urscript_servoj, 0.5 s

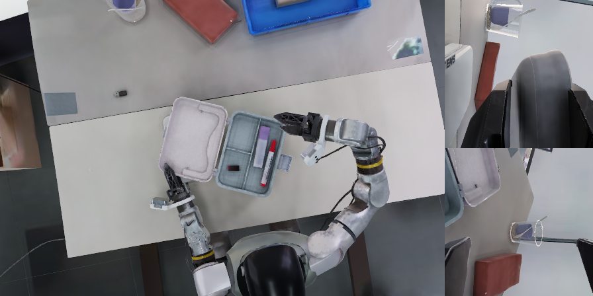R joints -58 -66 20 19 21 -46 68, 330 -112 276, 39 83 -39, 33 27 90, 64. L joints 16 1 0 -24 -99 -6 -1, 290 201 94, 98 18 4, -6 14 99, 26. Camera 259 50 1327, 4 -1 -100, -22 -97 0
servoj([-1.0066, -1.1553, 0.3486, 0.3333, 0.3724, -0.7986, 1.1880]) # right
rq_move(55) # right
servoj([0.2854, 0.0214, 0.0010, -0.4192, -1.7309, -0.1020, -0.0154]) # left
rq_move(173) # left

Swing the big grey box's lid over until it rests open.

rq_move(50) # right
servoj([0.2837, 0.0197, 0.0030, -0.4117, -1.7209, -0.1099, -0.0123]) # left
rq_move(194) # left
